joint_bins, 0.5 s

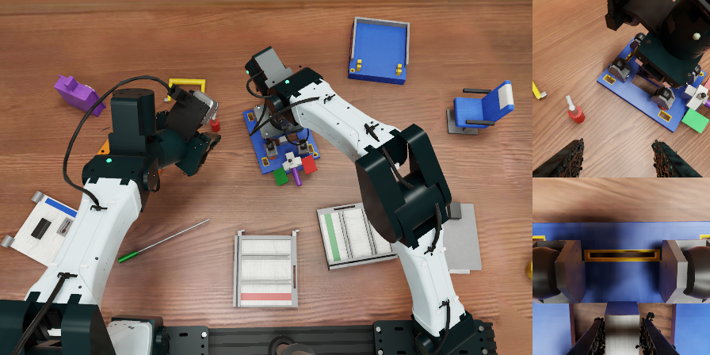R joints 33 133 104 -46 5 16, 435 7 29, 25 6 -97, 27 -96 1, 18. L joints -4 81 51 -18 28 24, 360 141 164, 54 -52 -66, -65 -76 6, 38. Camera 18 46 899, 33 -1 -95, -3 -100 0

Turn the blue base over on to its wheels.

119 100 111 133 109 147 11 128 128 128 128 128 128 109
